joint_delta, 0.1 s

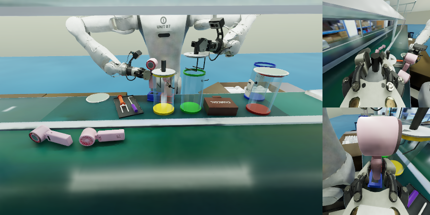R joints -7 -7 -46 -129 -60 -9 -34, 181 -77 173, 18 98 -11, 98 -18 1, 30. L joints 150 -16 -124 -135 38 -19 30, 308 154 355, 52 -85 14, -85 -52 -1, 24. Camera 1059 6 441, -87 -2 -50, -2 100 -1

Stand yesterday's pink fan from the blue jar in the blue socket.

R458457482521506574482470 L499502502498500503502476
